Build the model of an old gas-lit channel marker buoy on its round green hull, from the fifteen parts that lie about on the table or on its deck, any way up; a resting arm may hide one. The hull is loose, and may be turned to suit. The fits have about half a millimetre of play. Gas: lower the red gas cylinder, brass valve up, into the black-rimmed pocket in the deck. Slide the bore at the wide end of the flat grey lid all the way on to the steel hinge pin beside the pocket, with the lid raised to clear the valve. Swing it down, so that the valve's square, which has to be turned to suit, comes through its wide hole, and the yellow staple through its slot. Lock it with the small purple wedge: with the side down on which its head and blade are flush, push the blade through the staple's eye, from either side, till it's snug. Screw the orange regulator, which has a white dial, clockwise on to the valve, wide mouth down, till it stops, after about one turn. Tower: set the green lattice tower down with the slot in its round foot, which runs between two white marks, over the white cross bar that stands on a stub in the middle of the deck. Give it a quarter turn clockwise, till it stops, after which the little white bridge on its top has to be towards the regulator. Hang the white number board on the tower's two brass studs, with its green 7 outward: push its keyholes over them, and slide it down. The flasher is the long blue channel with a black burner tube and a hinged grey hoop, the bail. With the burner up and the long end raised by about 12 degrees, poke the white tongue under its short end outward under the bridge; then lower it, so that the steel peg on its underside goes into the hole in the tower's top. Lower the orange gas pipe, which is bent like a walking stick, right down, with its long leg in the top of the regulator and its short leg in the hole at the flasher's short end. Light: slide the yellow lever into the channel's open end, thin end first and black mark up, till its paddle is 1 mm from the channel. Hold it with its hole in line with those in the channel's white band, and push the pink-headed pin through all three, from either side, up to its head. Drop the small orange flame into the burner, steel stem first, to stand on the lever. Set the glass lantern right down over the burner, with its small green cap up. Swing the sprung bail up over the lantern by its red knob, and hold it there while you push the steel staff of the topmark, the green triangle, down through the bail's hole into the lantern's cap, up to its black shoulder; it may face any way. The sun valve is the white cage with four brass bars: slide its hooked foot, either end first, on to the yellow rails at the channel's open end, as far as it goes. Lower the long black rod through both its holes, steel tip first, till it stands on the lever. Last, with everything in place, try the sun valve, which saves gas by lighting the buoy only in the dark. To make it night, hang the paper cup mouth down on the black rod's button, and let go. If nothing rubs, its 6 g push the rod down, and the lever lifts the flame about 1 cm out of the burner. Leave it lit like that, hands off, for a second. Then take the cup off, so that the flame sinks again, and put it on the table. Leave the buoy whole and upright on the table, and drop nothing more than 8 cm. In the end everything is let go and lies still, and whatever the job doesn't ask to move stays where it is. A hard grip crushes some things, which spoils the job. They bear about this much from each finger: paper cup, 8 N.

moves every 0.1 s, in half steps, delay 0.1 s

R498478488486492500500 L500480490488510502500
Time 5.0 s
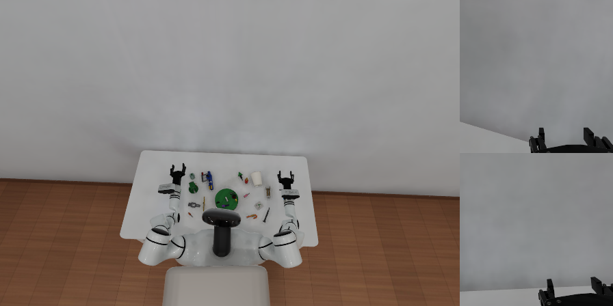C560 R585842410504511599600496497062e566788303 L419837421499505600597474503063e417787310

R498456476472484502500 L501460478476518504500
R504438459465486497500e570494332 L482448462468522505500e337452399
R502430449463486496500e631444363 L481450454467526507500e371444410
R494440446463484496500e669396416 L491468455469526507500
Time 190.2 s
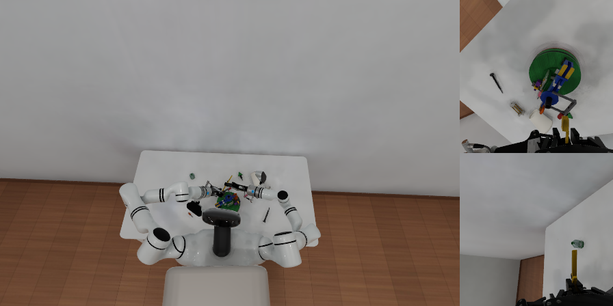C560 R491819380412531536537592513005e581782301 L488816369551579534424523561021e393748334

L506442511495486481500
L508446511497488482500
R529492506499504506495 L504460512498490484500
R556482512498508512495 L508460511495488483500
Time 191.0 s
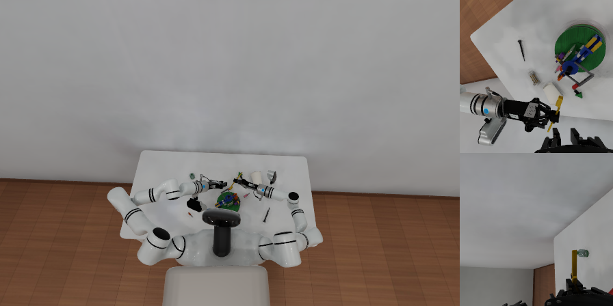C560 R505813384412519543525597508005e582782298 L492796373565565539425548546021e386744328

R471460539492512528495 L486470514490484473500
R462466528497506521495 L487482510493488481500
R456474527498506516495 L487482510493492483500
R444476529496506517495 L487480510493492481500
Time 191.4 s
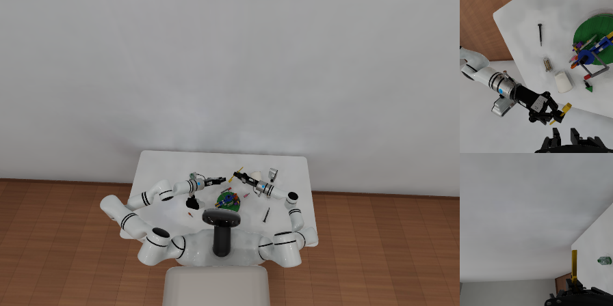C560 R503806391413507549509600502005e578784300 L490790375573555542432563537021e380746321

R435472528497504519495 L484478513493488479500
R460482516500502510495 L481476509490488475500
R484492504 L477470512489488469500e474478463
L472468514487488468500e474474463
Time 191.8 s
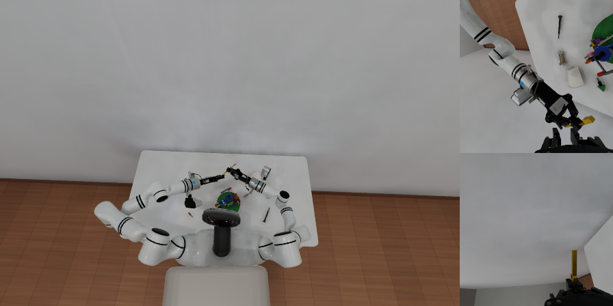C560 R494803396414500552501600500005e572786302 L488784376579543543442576529021e376747314

L468470515485488468500
L468472513480488465500
L470482503478490465500
L475498498478492465500
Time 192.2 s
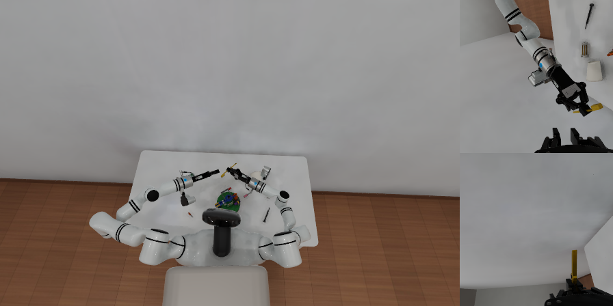C560 R494803396414500552501600500005e572786302 L482777380584528546460589519021e375752304

Re510494502 L478506499482494464500
Re510494502 L486536498483496468500
R505500503 L491562495486498472500
L497556494488498477500
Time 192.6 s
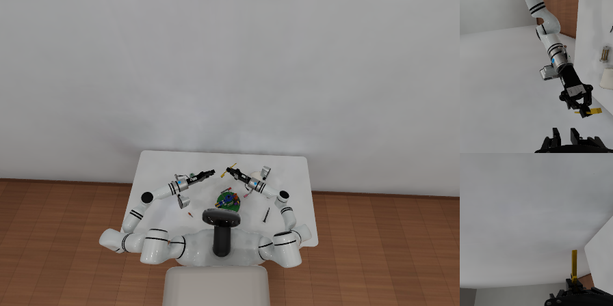C560 R494802396414500552501600501005e572786303 L478781380587514547480597509021e382769293

L499554496489498479500
L500556498491500483500
L500554498492500485500
L502540498494500487500
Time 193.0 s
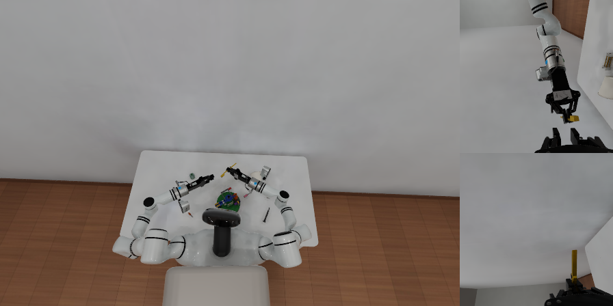C560 R494802396414500551500600501005e573786303 L477793379588506547492600503021e391779289

L502520498497500492500
L510510502497500494500
L515510508
L517514507499502496500
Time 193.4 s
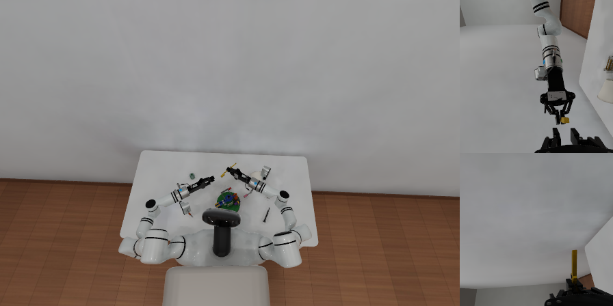C560 R494802396414500552500600501005e573786303 L478798380588503548497600500021e396783289

L517510506
L515508504497500496500
L513508504
L511510504
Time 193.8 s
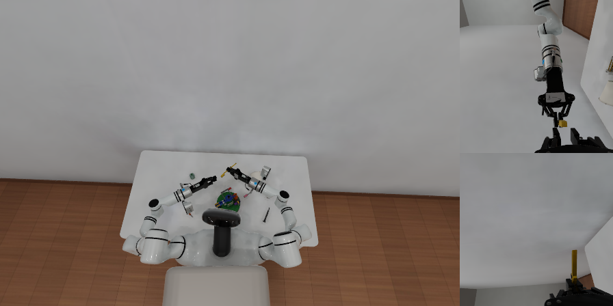C560 R494802396414500552500600501005e573786303 L480800381588501547499600499021e399784292

L511510504500500498500
L509508503
L504500501
L502498500
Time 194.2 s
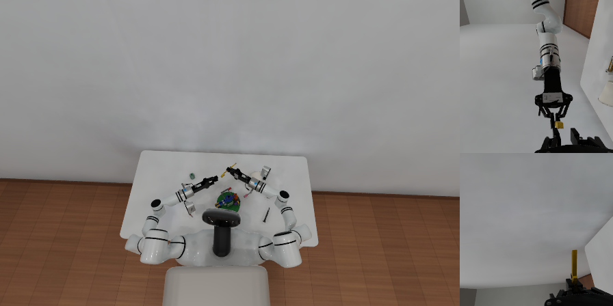C560 R494802396414500552500600501005e573786303 L482802382588500548500600499021e401785293

hold
hold
L515500506498502498500
L526500510
L524500509500500498500
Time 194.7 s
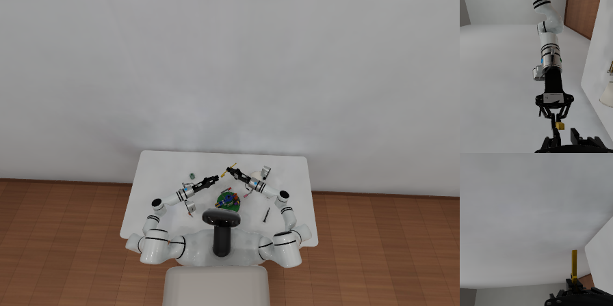C560 R494802396414500552500600501005e573786303 L484802383588500547501600498021e401786294

L520502509
L518502509
L517500507
L515502506
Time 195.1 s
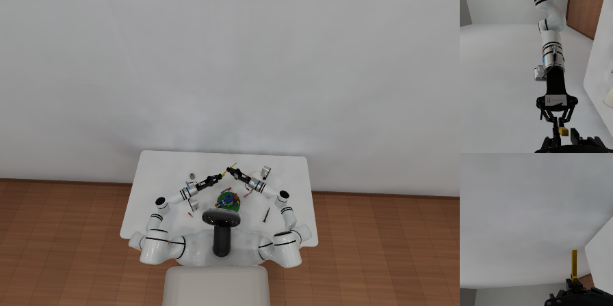C560 R494802396414500552500600501005e573786303 L488801385588499547502600499021e404786296

L513502506
L511502506
L513502506
L509502505
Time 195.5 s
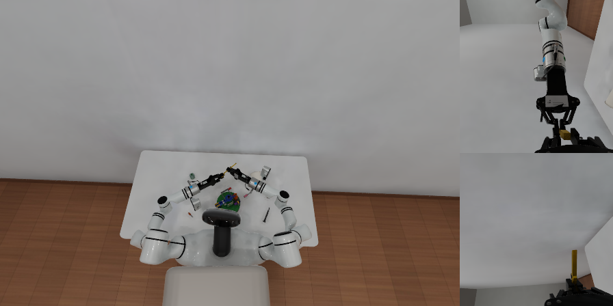C560 R494802396414500552500600501005e573786303 L490802386588499547502600499021e405787297

L504502501500500500480
L500502500500500500480
L500500500500500500491
L500500500500500500492
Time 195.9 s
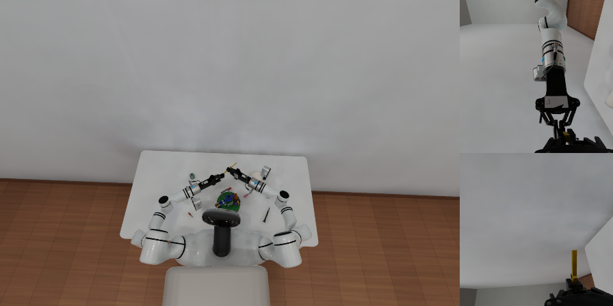C560 R494802396414500552500600501005e573786303 L491802386588499547501600499010e405787298

L500500500500500500492
L500500500500500500492
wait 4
R500500500498500500514
R500500500498500500511
R500498498500500500508
R497496496
R500500498
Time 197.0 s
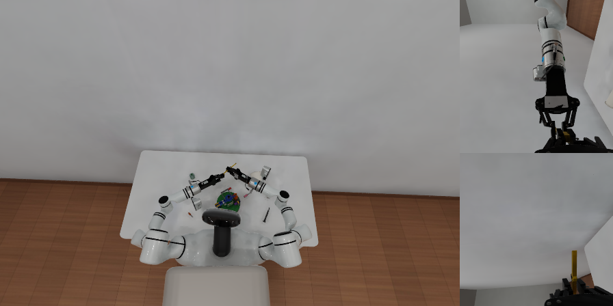C560 R494802396414500552501600500015e573786303 L491802386588499547501600498010e405787298

hold
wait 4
R526498484
R550498470
R541502480
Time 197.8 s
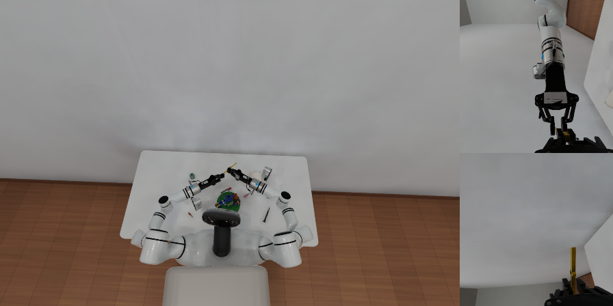C560 R497802393414500551500600500015e575785301 L491802386588499547501600498010e405787298

R541512480504498487500
R550520468508494474500
R543518477507496479500
R535520480506496475500 L495502493511500508492
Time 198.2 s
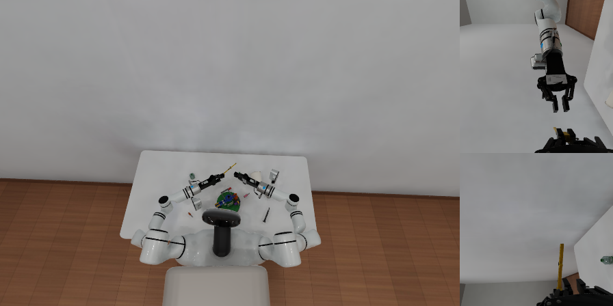C560 R506805388414507550510599503015e582783296 L491802386588499547501600498010e405787297

R537526474509492466500 L488502488525500518492
R549530474510492462500 L479508483528500524492
R549532474510490462500 L477512481528498524492
R547530475510488462500 L469518472530498524492
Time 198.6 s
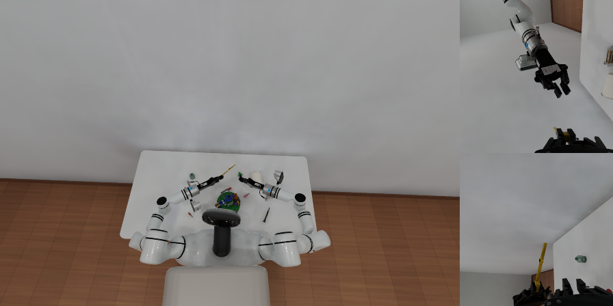C560 R513810383414525545532594510015e590777294 L489802383588502547489598516010e404787294

R547530475510488462500 L464522463528500522492
R547530475511486464500 L458526452526502522492
R549530474509484464500 L456526448528502524492
R546530473509482464500 L454528448528500524492
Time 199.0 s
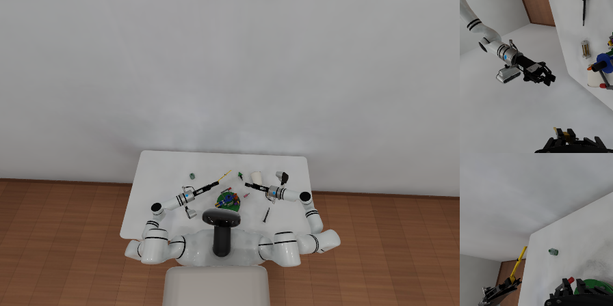C560 R522817377419544539554581521015e597769293 L482805375588506547473588538010e401786285

R544526473509480464500 L455530446526500522492
R544528473509480466500 L455530446526502522492
R545526475509478466500 L455530446526502522492
R542528473505478467500 L455530446526502522492
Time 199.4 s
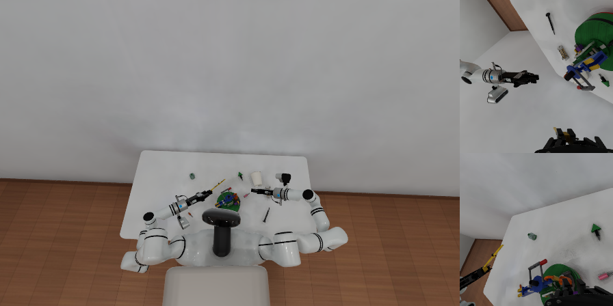C560 R532823371427561532569564534015e602762293 L473810365587511548460572557010e400784274

R543526475505476469500 L457532444526504522492
R526514486505486481500 L473520468514502512492
R526514488503486481500 L473522468512502512492
R535522478502478475500 L465526455523504521492
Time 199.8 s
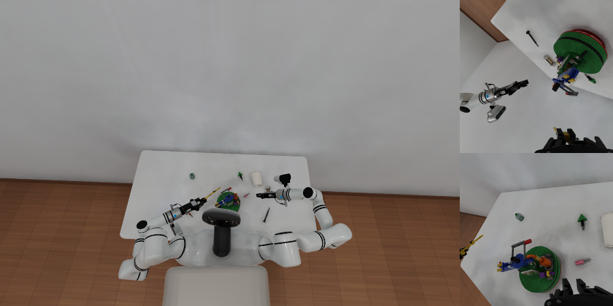C560 R539828366436573524574550545015e604757295 L466815356586514548453556568010e400782267

R526514488504484483500 L473524466512502514492
R526514488503484481500 L475524467512502512492
R537524478502478473500 L465532459525504520492
R524512486502484484500 L475526469512502512492
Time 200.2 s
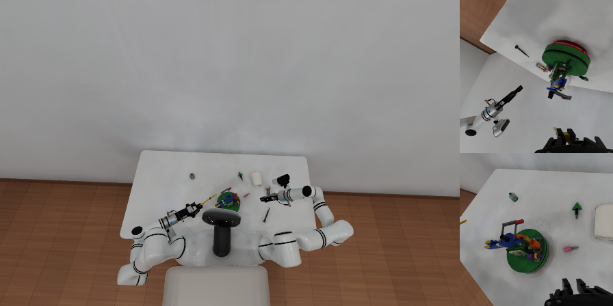C560 R545833362445582517574538556015e605753298 L460820348586517549448537577010e401781263

R525512488502484486500 L482534474512502510492
R535522480501478478500 L475548469523504519492
R526516488501484482500 L483538478512502512492
R506500501503494493500 L490536485509502509492
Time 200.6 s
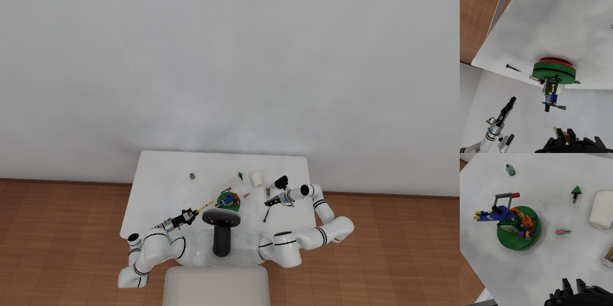C560 R552837358455589511571528565015e605750300 L455828343584521549447521582010e402781261

L492544489516504512492
L492544489512504510492
L495532493509504507492
L497520496505502505492
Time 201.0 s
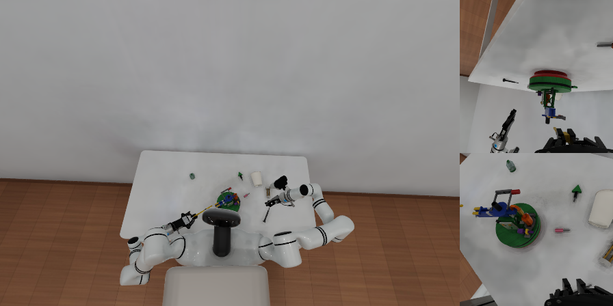C560 R552837358456589511570526566015e606750300 L453836340584523550448509585010e403783264

L506516501505502503492
L509516503505502503492
L510516502503500504492
L509514503505500503492
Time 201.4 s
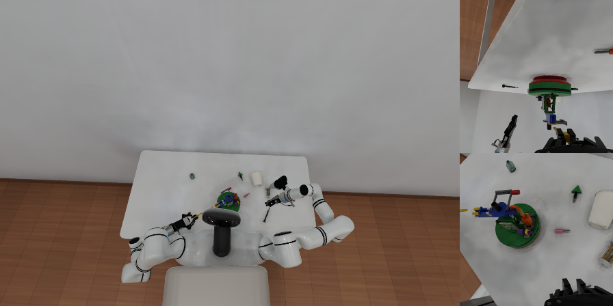C560 R552837358456589511570526567015e606750300 L453839340584523549448504586010e403784266

L509514503505502503492
L509514503
L509514503503500504492
L506510501
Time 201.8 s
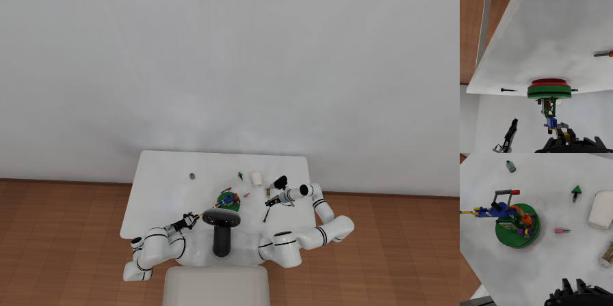C560 R552837358456589511570526567015e606750300 L455842341584524550449500586010e404785267

L502504500
hold
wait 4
L504502501498502498492
L509502503497502496492
